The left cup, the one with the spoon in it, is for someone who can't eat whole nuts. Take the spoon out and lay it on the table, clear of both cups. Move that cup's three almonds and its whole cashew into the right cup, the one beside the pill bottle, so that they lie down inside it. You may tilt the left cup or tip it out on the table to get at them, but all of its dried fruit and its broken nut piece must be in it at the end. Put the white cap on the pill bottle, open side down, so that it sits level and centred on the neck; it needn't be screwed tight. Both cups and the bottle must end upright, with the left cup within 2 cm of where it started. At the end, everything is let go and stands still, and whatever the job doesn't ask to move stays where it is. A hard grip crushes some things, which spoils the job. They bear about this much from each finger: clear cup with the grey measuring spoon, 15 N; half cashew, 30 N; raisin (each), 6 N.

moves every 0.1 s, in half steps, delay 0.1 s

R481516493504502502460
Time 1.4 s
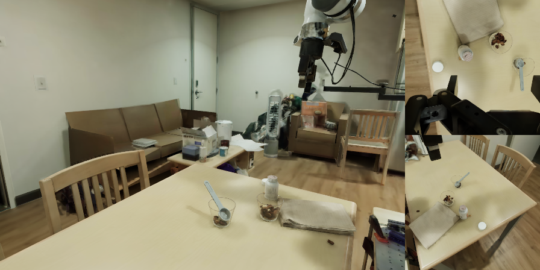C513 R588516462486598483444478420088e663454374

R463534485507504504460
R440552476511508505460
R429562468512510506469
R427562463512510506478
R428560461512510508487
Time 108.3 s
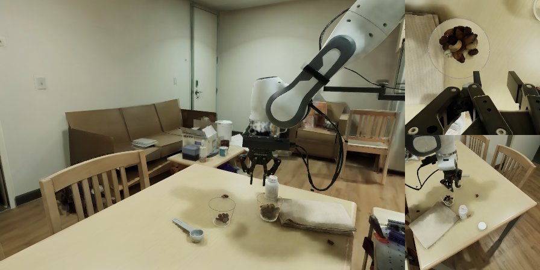C513 R545591441498600501403497523037e627457389

R448510545498534495500
R442510552498536495500
R438508556498538495500
R447504547498534495500
R442504552498536495500
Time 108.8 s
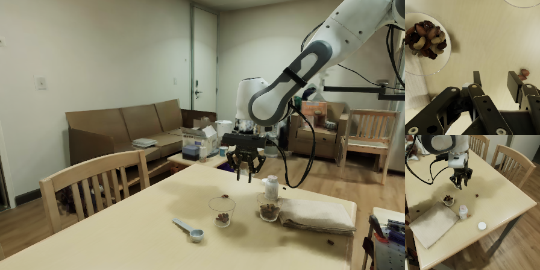C513 R535592450498600501409498541037e619461395

R442504552498538495500
R447504547498536495500
R451508544497534496500
R456510538497532496500
R463512533497530496500
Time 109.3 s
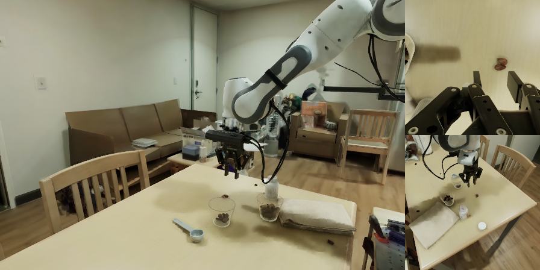C513 R525592458498600501419498558037e612467399

R471510526498526495500
R479514519498518495500
R487516513497512496500
R493518510497508496500
R495518509497508496500
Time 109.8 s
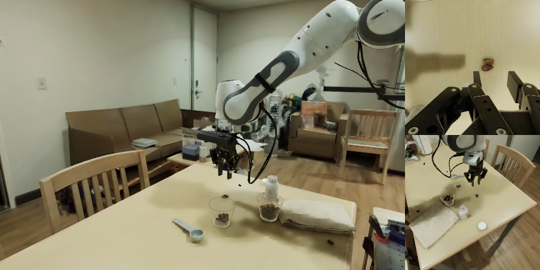C513 R520595462499600501425498566037e607471402

R496518507497508496500
R496516507499506497500
R499512506499506497500
R500506504499506497500
R500502504
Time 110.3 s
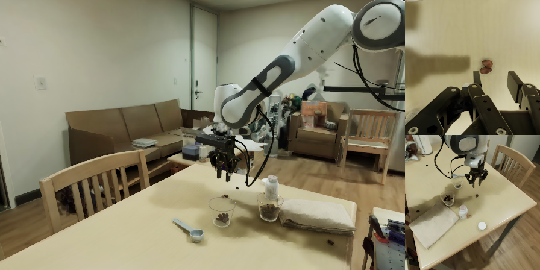C513 R519598463499600500425499567037e605473403

hold
hold
hold
R504502502
R504502500
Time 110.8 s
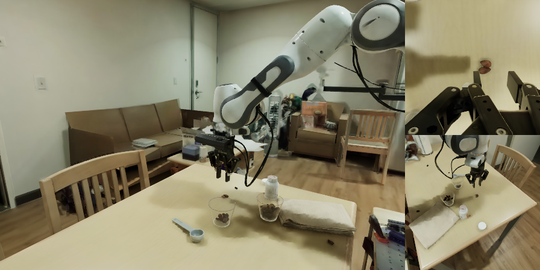C513 R519598464499600500426499567037e604473404

R504500500
hold
hold
hold
R503528504501508498500
R501554507501514498500
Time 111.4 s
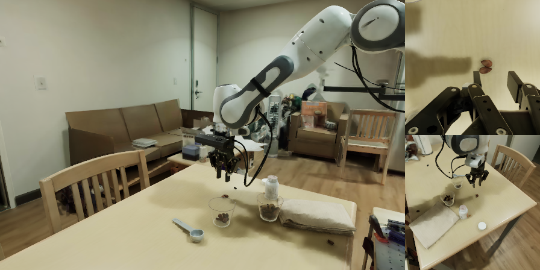C513 R519598464500600500428500569037e604474404

R499554506500514500500
R494562508502508501500
R489560508
R487554507
R488548505
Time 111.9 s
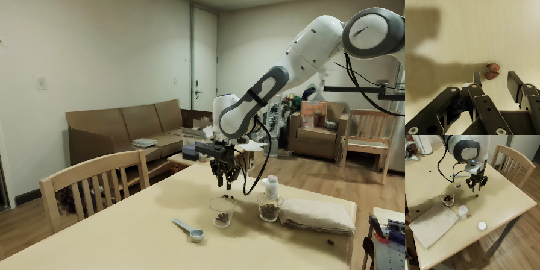C513 R521608464502600499432502573037e600477406

R488540505
R490532506502502505500
R490526506502500505500
R490518506502500505500
R490516506504500506500
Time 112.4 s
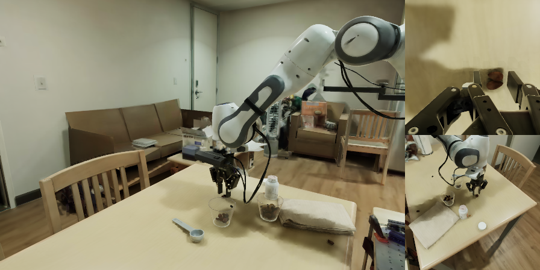C513 R520614464503600499432503573037e598481407

R491518504504500506500
R491520504
R494518504
R494514504
R492508503
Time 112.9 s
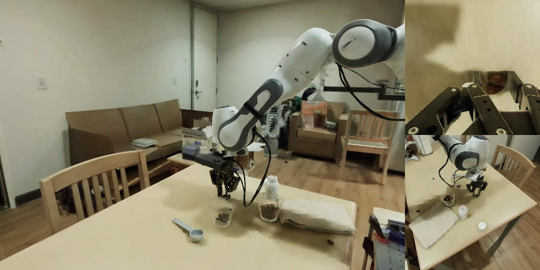C513 R520617464502600499432502574037e597482408

R492504503
R492502503
R492502503
R492502503
R492502503
R492502503
R495504502
hold
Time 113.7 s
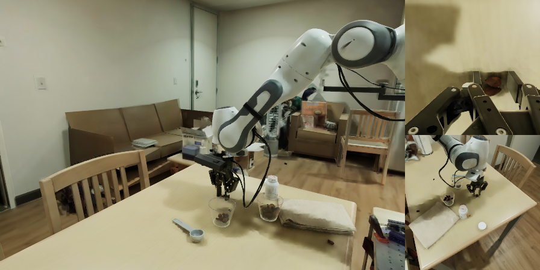C513 R519618465501600500432501574037e596483408

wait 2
R504502497
R504502497
R505502498
R505502498
R505502498
R505502498
R505502498
R505502498
R505502498
R505502498500498500463
R505502498500498500463
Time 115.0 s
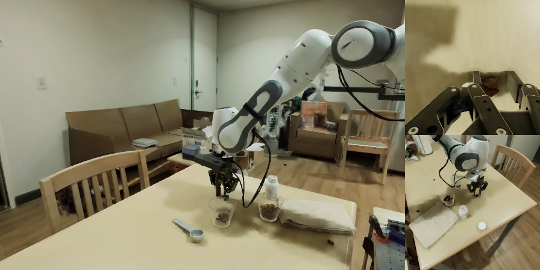C513 R519618465500600500433500574036e596483408

R505502498500498500466
R507498495499498497476
R507498495499498497481
R507498495499498497481
R507498495499498497481
R507498495
R507498495
R507498495
R507498495
R507498495
R507498495
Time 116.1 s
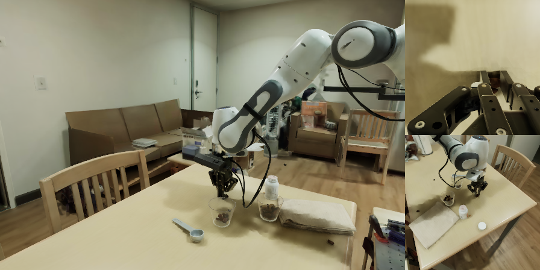C513 R519617465500600501432499573019e596483408

R507498495
R506498496
R506498496
R505498498
R505498498
R505498498
R504498497
R504498497
R503498499
R503498499
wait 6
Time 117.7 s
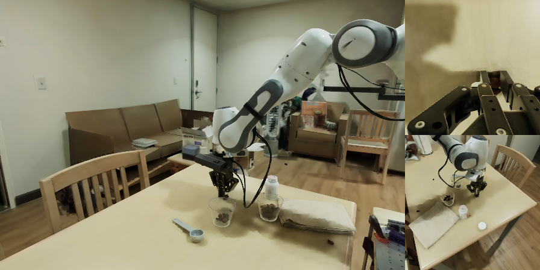C513 R519617464500600500432500573019e597482408

R499472502
R499446502
R498404504
R498368504
R512360490503494504490
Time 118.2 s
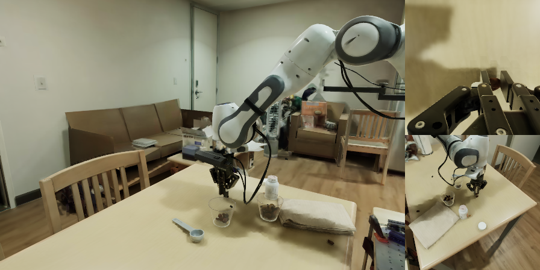C513 R520612464502600499432502573019e599480406

R525368477503486504490
R545406460501472503490
R559440449502462501490
R571470440502454501490
R574484434504450502490
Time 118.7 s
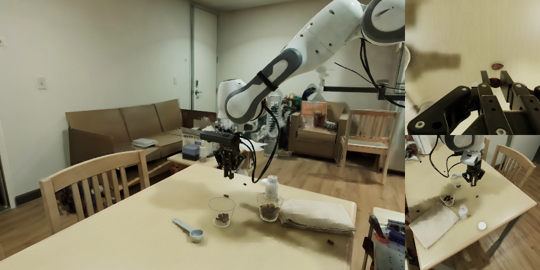C513 R525593459502600499423502563019e609469400

R551488452504464504490
R546486454505464507490
R549484453504460509490
R533484465504468509490
R540484462504464509490
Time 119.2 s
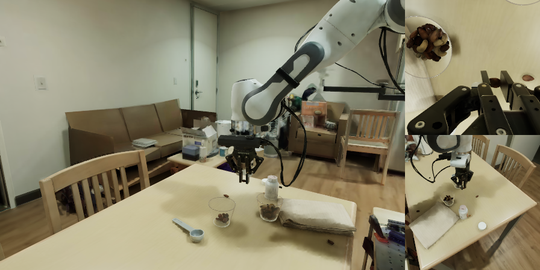C513 R538594448504600497409505542019e617462394

R544482457506460510490
R533484470506468510490
R539482464506466510490
R546480458506460510490
R532482472507468508490
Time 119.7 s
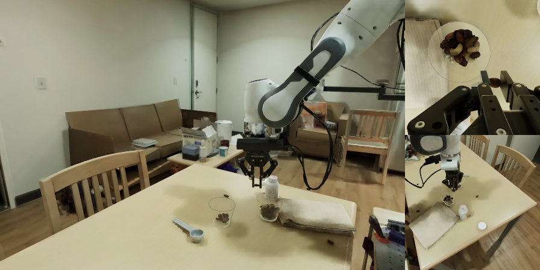C513 R547593439504600497402504521019e625458389

R532486472507468508490
R529490474506466510490
R515492483506472510490
R507506490506482510490
R496514498506490510490
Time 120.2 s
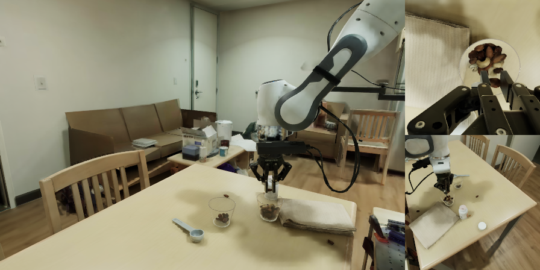C513 R556594432504600497400504502019e632455385

R492522503506494510490
R487518504507496508490
R482518509507498508490
R476516512505498507490
R474518516505498507490
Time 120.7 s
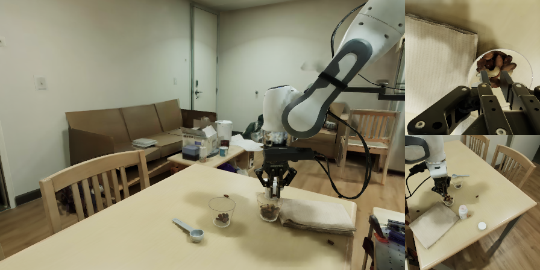C513 R559598430503600498400503499019e632455385

R472518515505498507490
R472520515505498507490
R472520515505500507490
R472514515505500507490
R472508515505500507490
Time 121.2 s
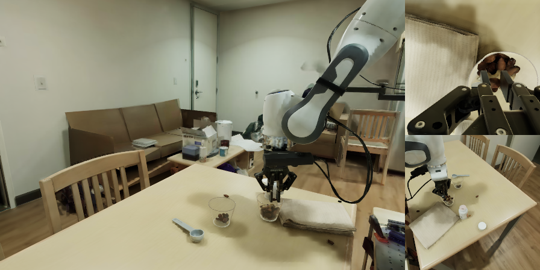C513 R559602430503600498400503499019e630456386

R472502515505500507490
R472498515505500507514
R476498512504500506508
R483498512503500504507
R486498511
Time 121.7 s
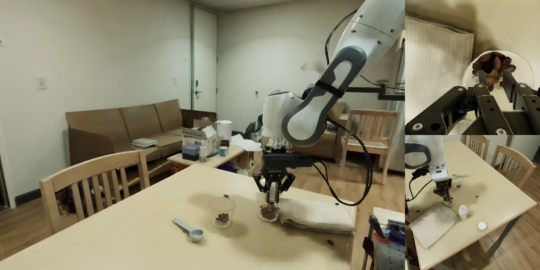C513 R557602430501600499400501499026e629456387

R487498509
R488498510
R488498510
R488498510
R488498510
R488498510
R488498510
R491500509
R495500506
